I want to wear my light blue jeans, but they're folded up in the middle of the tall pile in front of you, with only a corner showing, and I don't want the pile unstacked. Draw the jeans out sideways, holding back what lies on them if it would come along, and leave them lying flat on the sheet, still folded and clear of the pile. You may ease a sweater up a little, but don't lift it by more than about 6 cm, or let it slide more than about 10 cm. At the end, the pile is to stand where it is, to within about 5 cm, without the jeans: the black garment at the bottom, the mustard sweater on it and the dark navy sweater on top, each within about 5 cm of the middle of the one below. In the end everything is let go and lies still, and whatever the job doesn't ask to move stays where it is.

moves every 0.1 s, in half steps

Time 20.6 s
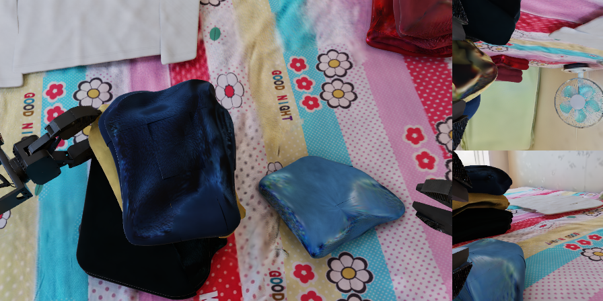C564 R582670314421530553525595483052e629614214 L445673352578509562506400506062e410628250

R426488504501488504500e488524512
R424492504503488505500e483530513
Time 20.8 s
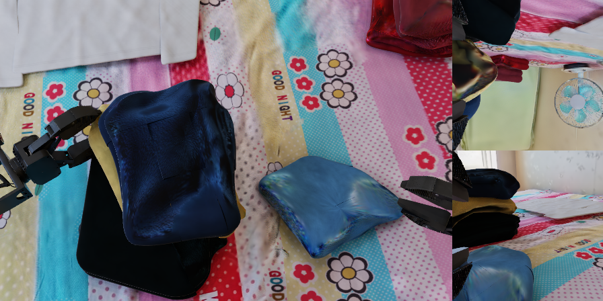C564 R575669315418528550524596485052e628616215 L445673352578509562506400506062e410628250

R424494504503488505500
R455496503502492502500
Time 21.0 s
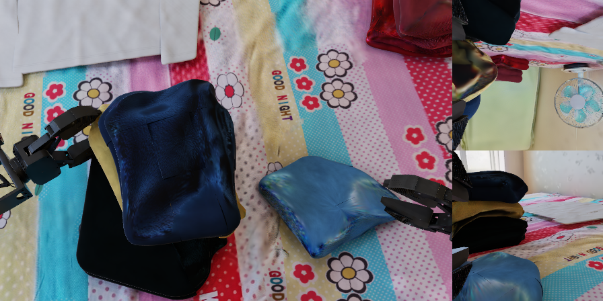C564 R568668315416527547523596486052e627619216 L445673352578509562506400506062e410628250

R453498503501492504500
R438502504501490504500
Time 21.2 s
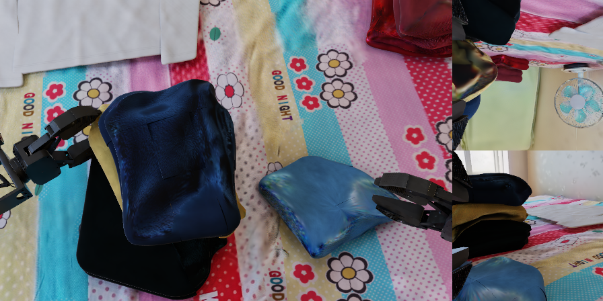C564 R563668316414525545522597488052e626620218 L445673352578509562506400506062e410628250

R424504504501488504500
R453502503502492502500
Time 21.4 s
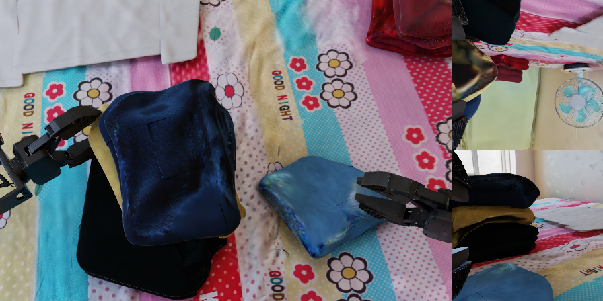C564 R557668316412524542521597489052e624623221 L445673352578509562506400506062e410628250

R453502503502492502500
R438506504502490502500
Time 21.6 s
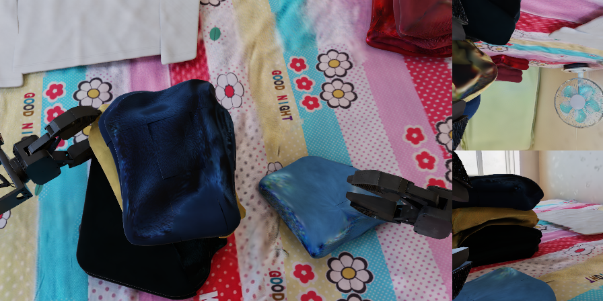C564 R552669317411523540521597490052e623624223 L445673352578509562506400506062e410628250

R426508504501488504500
R455504503501492504500
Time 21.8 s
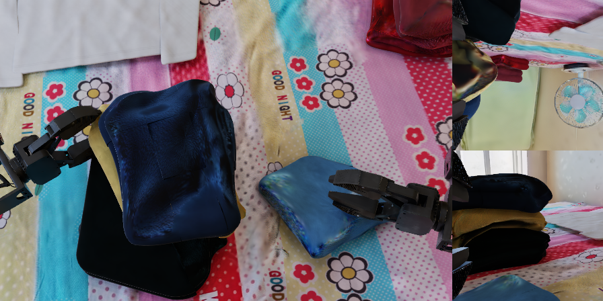C564 R545669317409521537519598492052e620627225 L445673352578509562506400506062e410628250

R455506503502494502500
R440510505502492502500
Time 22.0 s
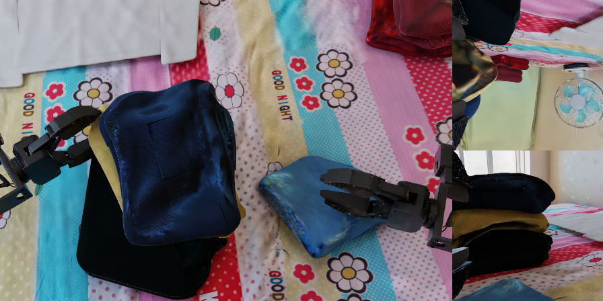C564 R541670318408520535519598493052e618629227 L445673352578509562506400506062e410628250

R424510504501488504500
R455506503502492502500
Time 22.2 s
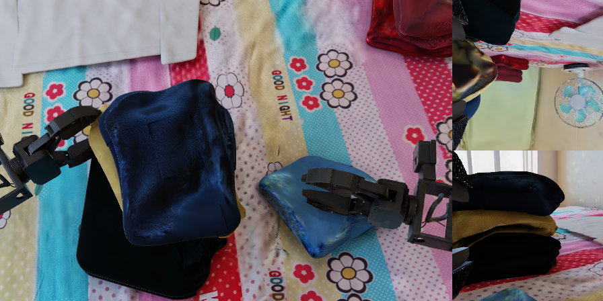C564 R534670318407518531517598494052e615632230 L445673352578509562506400506062e410628250

R456506504
R446512506500498502500
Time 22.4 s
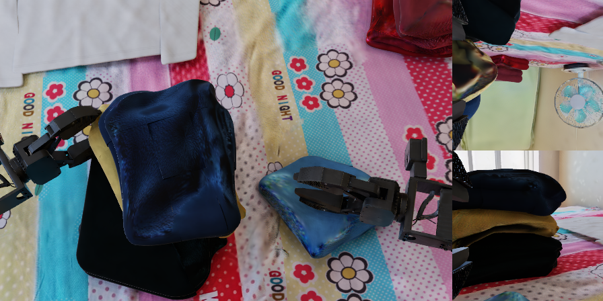C564 R530671319407518531517598495052e613633231 L445673352578509562506400506062e410628250

R436510502
R463506503
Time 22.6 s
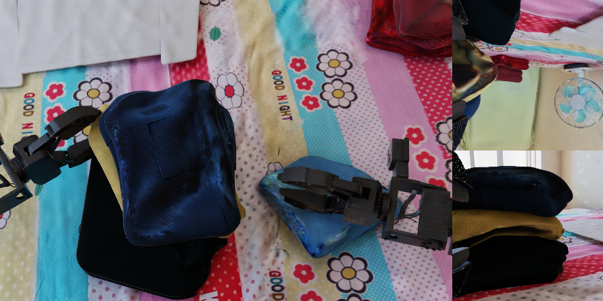C564 R524672319406517530516599495052e610636233 L445673352578509562506400506062e410628250

R471506502
R469506502
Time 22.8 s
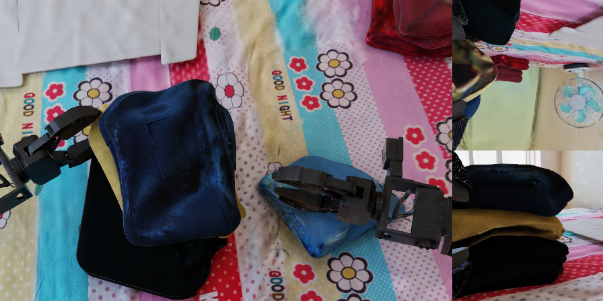C564 R521672320406517530516599495052e609637233 L445673352578509562506400506062e410628250

R467506500
R476506499
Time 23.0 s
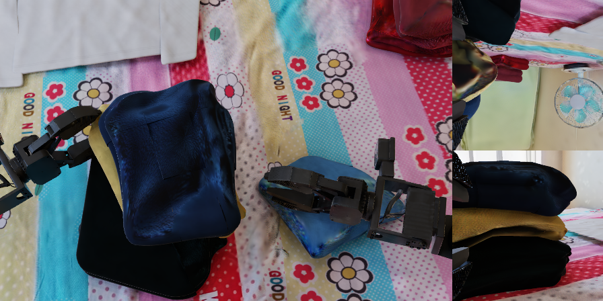C564 R519673320406517530516599495052e607638233 L445673352578509562506400506062e410628250

R480504500
R486502499
